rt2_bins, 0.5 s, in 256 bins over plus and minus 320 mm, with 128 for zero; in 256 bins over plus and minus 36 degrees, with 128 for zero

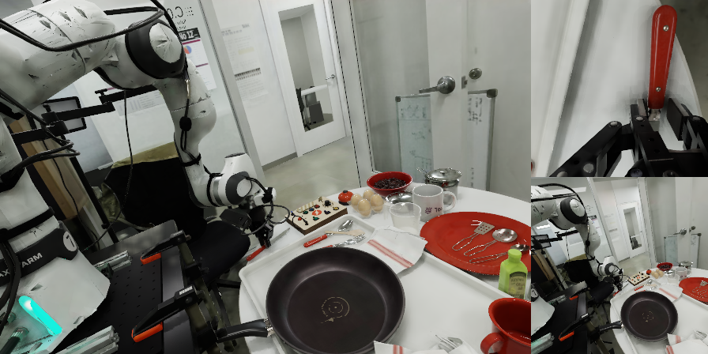R 431 307 16, -1 -1 -100, -32 95 -1, 26. Camera 259 -473 548, 28 90 -34, 89 -38 -27

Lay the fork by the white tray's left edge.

0 136 119 153 128 127 112 180
